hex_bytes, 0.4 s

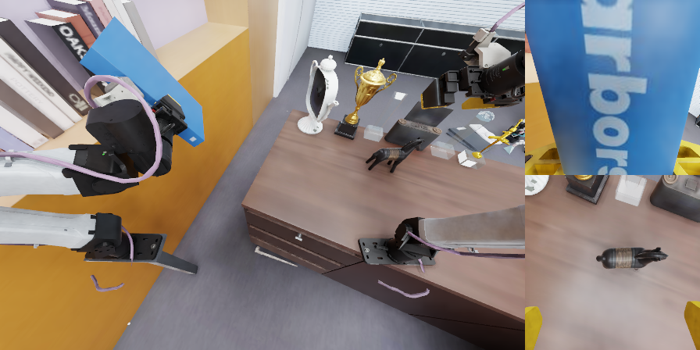R 449 238 375, 2 87 49, 100 -1 -2, 94. L -242 245 367, -26 1 97, 86 -45 23, 35. Camera 545, 1 82 57, 100 -1 0

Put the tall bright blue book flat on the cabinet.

80080080080080080000064490F68E683701658FFF
